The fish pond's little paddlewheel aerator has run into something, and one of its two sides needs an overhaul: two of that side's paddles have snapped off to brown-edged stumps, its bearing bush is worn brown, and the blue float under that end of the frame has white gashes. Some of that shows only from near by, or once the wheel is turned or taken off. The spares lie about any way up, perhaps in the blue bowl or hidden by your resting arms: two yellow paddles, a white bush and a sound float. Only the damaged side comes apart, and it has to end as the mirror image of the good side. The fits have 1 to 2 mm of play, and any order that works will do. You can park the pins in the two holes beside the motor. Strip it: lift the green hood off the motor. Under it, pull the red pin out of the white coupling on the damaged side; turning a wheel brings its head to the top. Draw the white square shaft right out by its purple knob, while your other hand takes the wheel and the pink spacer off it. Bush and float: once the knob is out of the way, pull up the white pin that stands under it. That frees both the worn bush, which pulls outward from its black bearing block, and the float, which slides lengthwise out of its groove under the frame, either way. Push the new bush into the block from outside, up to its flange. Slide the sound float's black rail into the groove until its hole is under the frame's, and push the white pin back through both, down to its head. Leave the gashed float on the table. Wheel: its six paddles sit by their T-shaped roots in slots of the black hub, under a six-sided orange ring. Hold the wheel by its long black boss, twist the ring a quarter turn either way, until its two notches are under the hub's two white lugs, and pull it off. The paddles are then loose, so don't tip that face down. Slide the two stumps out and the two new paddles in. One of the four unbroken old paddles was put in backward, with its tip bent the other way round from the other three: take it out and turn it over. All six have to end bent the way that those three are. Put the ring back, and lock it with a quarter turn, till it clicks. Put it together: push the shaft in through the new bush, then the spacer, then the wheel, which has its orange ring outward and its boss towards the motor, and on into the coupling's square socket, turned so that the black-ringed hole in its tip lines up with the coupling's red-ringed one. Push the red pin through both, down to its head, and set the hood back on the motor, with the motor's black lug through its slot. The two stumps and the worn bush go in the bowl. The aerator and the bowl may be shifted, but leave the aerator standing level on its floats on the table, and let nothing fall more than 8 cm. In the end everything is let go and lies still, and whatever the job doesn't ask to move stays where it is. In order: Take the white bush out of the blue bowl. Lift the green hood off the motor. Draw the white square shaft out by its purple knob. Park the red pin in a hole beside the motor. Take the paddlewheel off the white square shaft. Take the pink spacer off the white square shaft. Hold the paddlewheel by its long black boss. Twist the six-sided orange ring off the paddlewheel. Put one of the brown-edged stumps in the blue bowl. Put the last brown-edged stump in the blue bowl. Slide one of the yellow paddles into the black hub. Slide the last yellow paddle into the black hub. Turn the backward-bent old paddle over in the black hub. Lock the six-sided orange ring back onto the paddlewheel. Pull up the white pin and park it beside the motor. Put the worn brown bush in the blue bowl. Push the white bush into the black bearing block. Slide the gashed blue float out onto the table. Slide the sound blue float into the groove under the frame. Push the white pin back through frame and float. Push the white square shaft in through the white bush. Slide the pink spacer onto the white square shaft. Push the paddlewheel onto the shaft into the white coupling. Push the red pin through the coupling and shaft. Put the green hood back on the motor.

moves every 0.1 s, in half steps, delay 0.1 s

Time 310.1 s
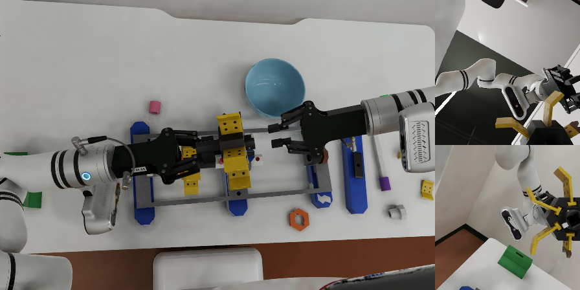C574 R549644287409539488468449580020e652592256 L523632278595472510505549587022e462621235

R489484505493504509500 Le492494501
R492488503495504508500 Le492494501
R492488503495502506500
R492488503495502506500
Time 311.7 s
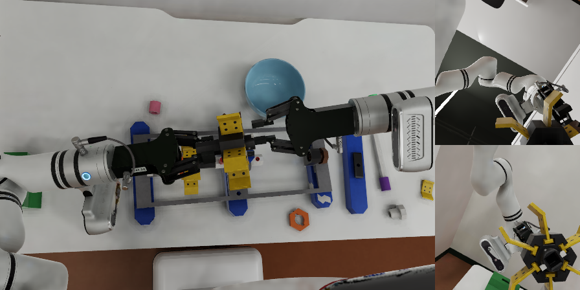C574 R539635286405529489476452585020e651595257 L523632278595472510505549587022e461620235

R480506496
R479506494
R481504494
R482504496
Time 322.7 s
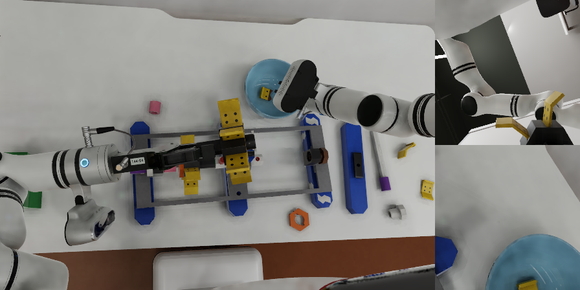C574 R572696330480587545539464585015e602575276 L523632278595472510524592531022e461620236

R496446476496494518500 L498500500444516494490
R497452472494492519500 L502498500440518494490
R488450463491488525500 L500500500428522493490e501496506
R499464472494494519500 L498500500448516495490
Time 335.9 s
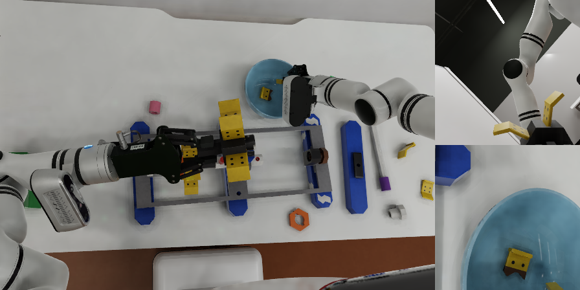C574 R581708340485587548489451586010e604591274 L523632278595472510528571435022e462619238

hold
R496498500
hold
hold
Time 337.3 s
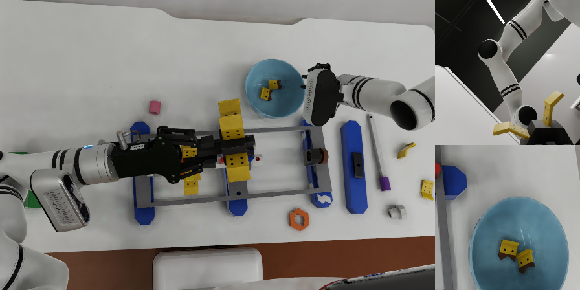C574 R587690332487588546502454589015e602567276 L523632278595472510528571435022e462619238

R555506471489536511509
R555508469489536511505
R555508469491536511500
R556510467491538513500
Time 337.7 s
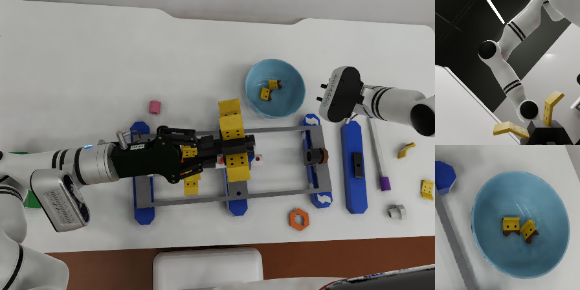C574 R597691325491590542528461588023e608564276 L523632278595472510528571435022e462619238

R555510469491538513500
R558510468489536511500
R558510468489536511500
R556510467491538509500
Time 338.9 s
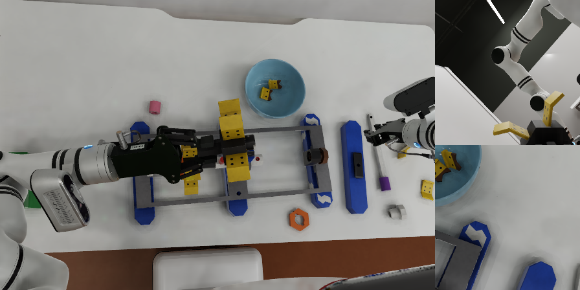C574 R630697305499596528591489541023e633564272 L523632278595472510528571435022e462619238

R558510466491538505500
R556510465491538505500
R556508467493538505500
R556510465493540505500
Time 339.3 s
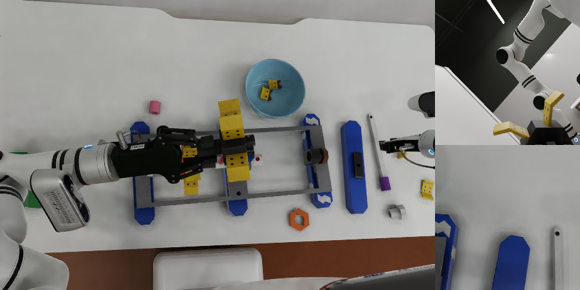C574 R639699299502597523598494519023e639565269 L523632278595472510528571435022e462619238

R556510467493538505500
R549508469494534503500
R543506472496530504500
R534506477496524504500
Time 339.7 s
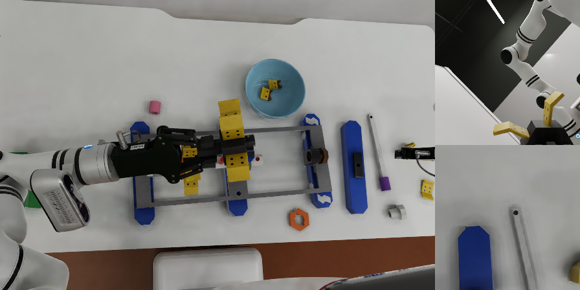C574 R649700293504598518600497494023e644566267 L523632278595472510528571435022e462619238

R524504486498514502500
R517504490498510502500
R517504490498512502500
R519502490498514500500
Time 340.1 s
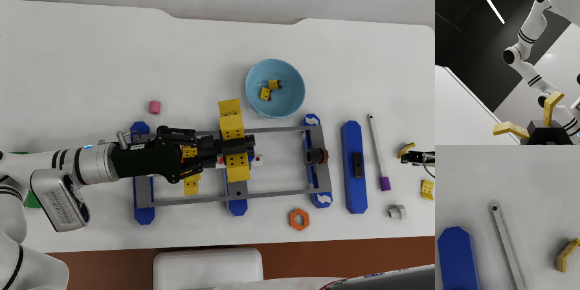C574 R654702290504599516598499482023e646567265 L523632278595472510528571435022e462619238

R517502490498512502500
R515502491498510502500
R515502489498510502500
R515502489498510502500
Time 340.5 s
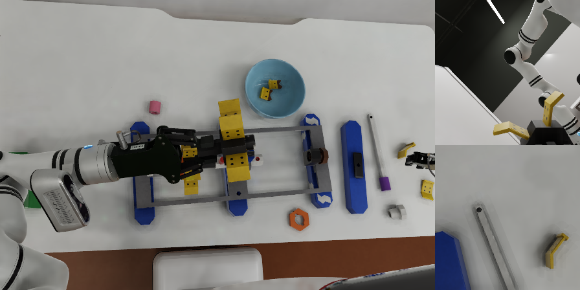C574 R656702288504599514597500475023e647567264 L523632278595472510528571435022e462619238

R513502493498506500500
R506500497
hold
hold
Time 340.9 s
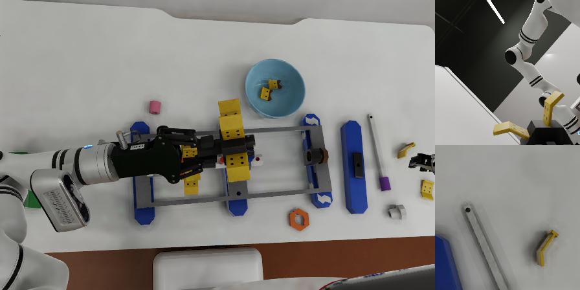C574 R658702287505599513596499472023e648568264 L523632278595472510528571435022e462619238

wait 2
R506522521500502500500
R510540537
R508546535500502502500
R503534512
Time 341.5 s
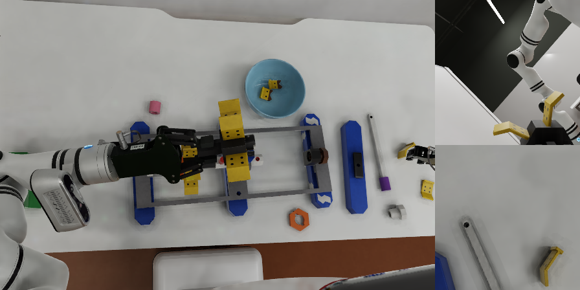C574 R660707294505599514596500471023e646574266 L523632278595472510528571435022e462619238

R502530504
R502530504
R500530504
R500526502
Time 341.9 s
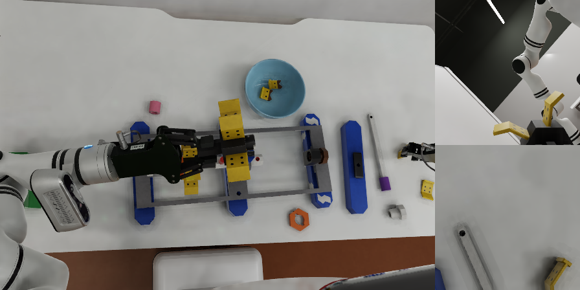C574 R661712296505599514596500471023e645580266 L523632278595472510528571435022e462619238

R500522500
R500516500
R498516498
R500516498
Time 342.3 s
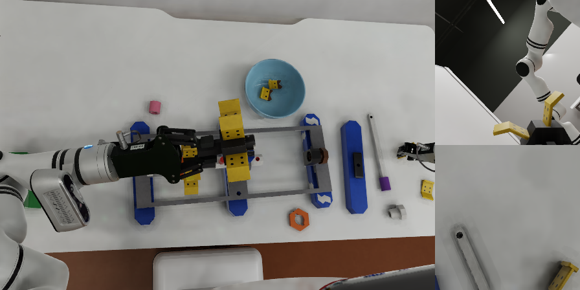C574 R661716297504599514596500471023e644585266 L523632278595472510528571435022e462619238

R500518496
R500514496
R498508496
R498504498
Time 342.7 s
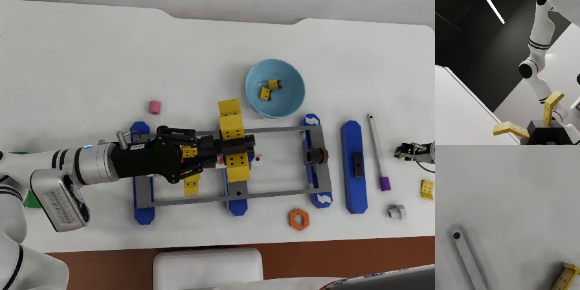C574 R661718297504599514596500471023e644588265 L523632278595472510528571435022e462619238

R500502498
hold
hold
hold
hold
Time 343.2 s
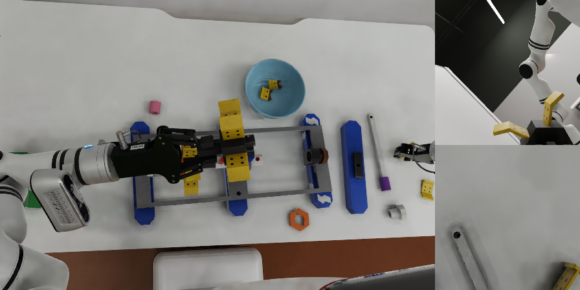C574 R661719297504599514596500470023e644588265 L523632278595472510528571435022e462619238

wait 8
R500500500500502500494
R500500500500502500494
R500500500500500500488
R500500500500500500490
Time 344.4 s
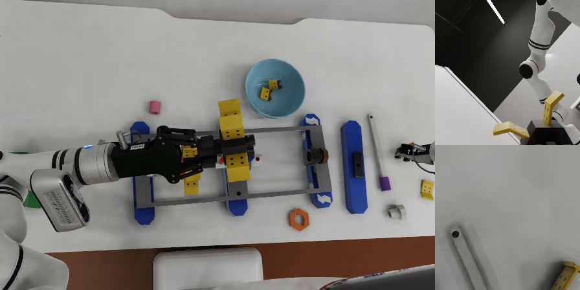C574 R661719296504599513595500470017e644588265 L523632278595472510528571435022e462619238

R500500500500500500491
R500500500500500500494
R500500500500500500495
hold
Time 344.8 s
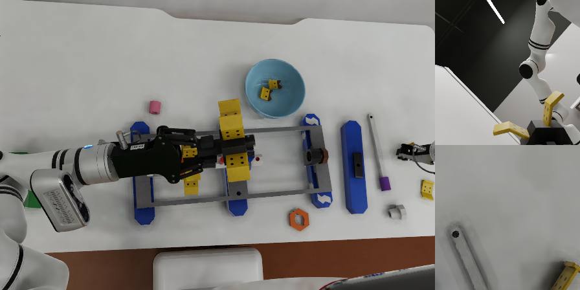C574 R661719296504599513595500470004e644588265 L523632278595472510528571435022e462619238

hold
hold
R500500500500500500504
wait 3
R498470500 L524504502502498496490
R496440500 L548510505505496494490
R501444510 L544506502503496494490e512518481
R483454508507492507500 L518502498478506496490
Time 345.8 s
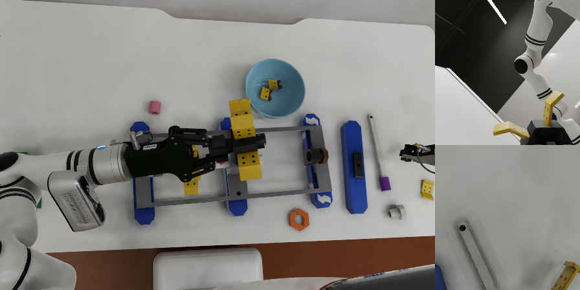C574 R660712295504599513595500470004e645581265 L528633279595470511530572437022e463621237

R457456492511486515500 L502500498454514493490
R457452486510488517500 L500500500452516495490
R463452486511488515500 L500498500452516495490
R457454486513486515500 L500498500450516493490
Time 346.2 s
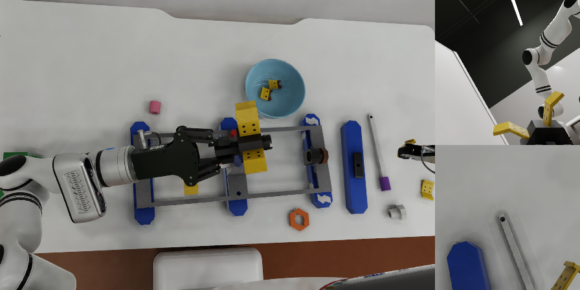C574 R650704294491598519597512480004e653572260 L530633278595470511525548416022e463622235

R458458482511486515500 L498500500452514493490
R460460480510488517500 L502500500450516495490
R453458483510486517500 L502498500448518495490
R456462477508486517500 L498500500452516493490
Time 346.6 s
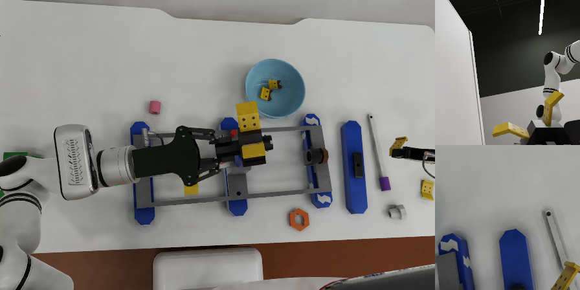C574 R638695292476594525596526494004e662567250 L530633278595470511515511402022e463621235

R454460479508486517500 L500500500452516493490
R452460477508486517500 L502498500450516493490
R452462479510486517500 L502498500452516495490
R452462479510486517500 L500500500474508497490
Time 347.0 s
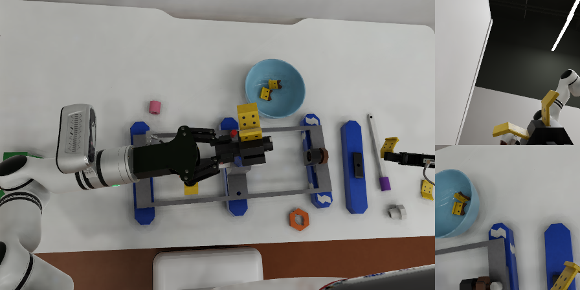C574 R625685289460587529591540509004e667566240 L530633278595470511501469405022e463621235

R452462475508486517500
R450462479508486517500
R450462479508486517500
R446462478508486517500
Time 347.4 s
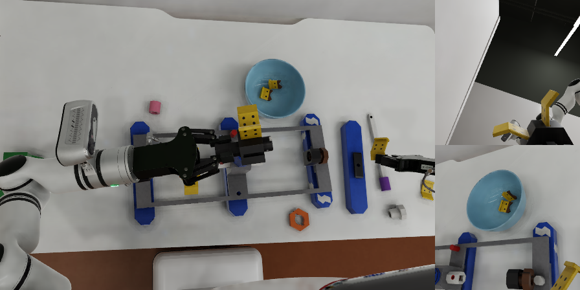C574 R616677286448580530585548521004e670566234 L530633279595470511501467406022e463621235

R448462481508486517500
R448460483510486519500
R446460482510484519500
R444462478508484519500
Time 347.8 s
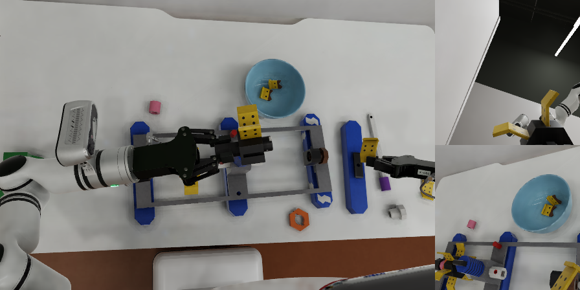C574 R605669283435570529576556534004e672567229 L530633279595470511501467406022e463621235

R442460480508484519500
R440458480510484519500
R442458482510484519500
R442460482508486519500
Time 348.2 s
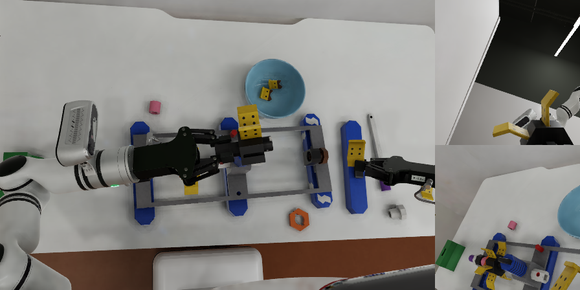C574 R593660279423559525563562547004e672570227 L530633279595470511501467406022e463621235

R441458484510484519500
R442458482510484519500
R442460482510484519500
R440458482510484519500
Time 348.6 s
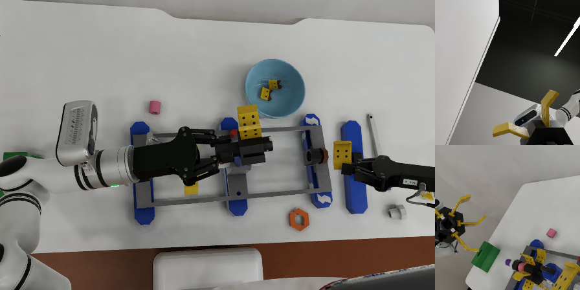C574 R582652276414547520549565558004e672574227 L530633279595470511501467406022e463621235

R442458482510484519500
R442456482510482519500
R440456482510482519500
R441456484512484519500e491538513
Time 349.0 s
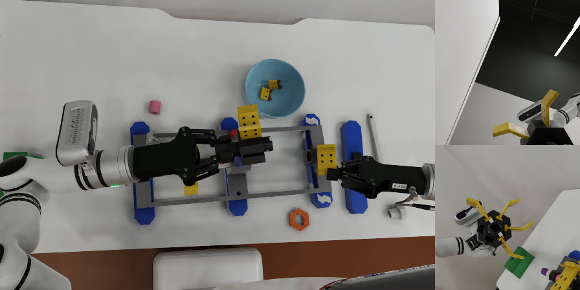C574 R571644272407534513533566567004e671580229 L530633279595470511501467406022e463621235

R441456484512484519500e488540515
R443460484510484517500
R451466485509486515500
R461472488507488513500
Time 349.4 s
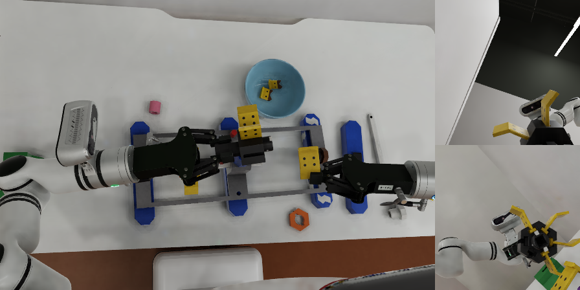C574 R560635269402522504518564575004e669586233 L530633279595470511501467406022e463621235

R467486493505492509500
R470494495504496504500
R474498495
R479498494
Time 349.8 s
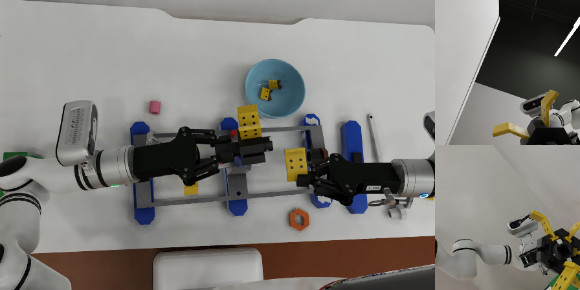C574 R553633268401517501511562577004e667590236 L530633279595470511501467406022e463621235

R482500496502498502500
R482500496
R482500496
R482498496502496502500
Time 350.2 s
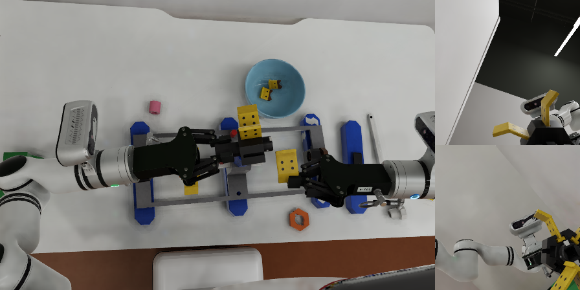C574 R550633267401516500510562578004e666592237 L530633279595470511501467406022e463621235

R488500497
R492500497
R496500498
hold
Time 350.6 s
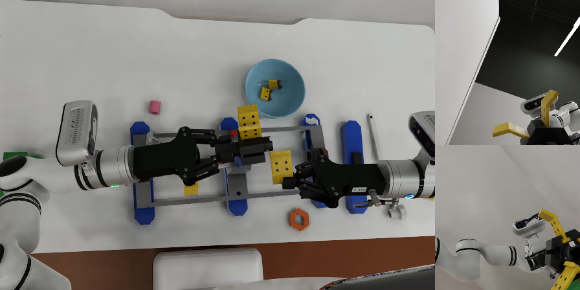C574 R548633267401515499509562578004e665593238 L530633279595470511501467406022e463621235

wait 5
R496502498498498498500
R494502497498496496500
R496500498
hold
R496504500
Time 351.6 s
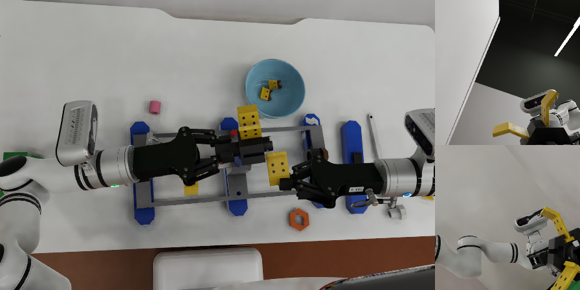C574 R547633266401517497508562578004e665592240 L530633279595470511501467406022e463621235

R490504499
R480504498
R478504496
R480504496
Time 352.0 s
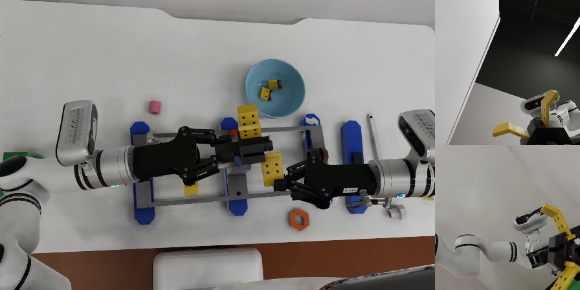C574 R545634266402517497508562578004e664593241 L530633279595470512501467406022e463621235

R488502499
R488502499
R486504499
R486504499
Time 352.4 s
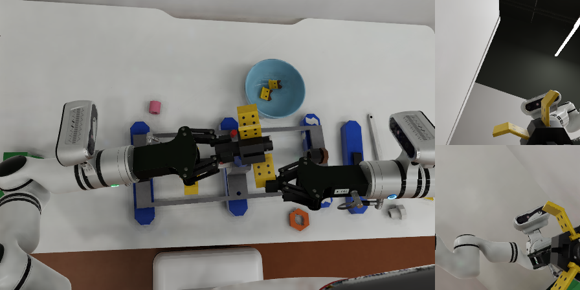C574 R542635266402517497508562578004e663595242 L530633279595470512501467406022e463621235

R486502499
R488502499
R492500499
hold
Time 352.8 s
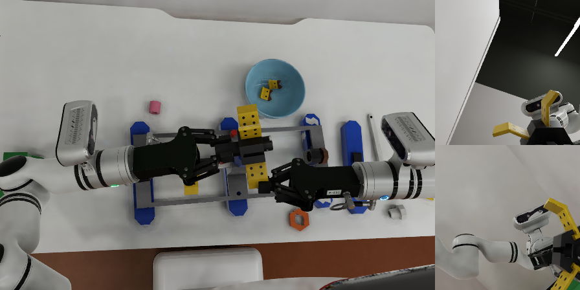C574 R540636266402517497508562578004e662596243 L530633279595470512501467406022e463621235

hold
hold
R498498500500500500514
R498498500500500500510
R498498500500500500506
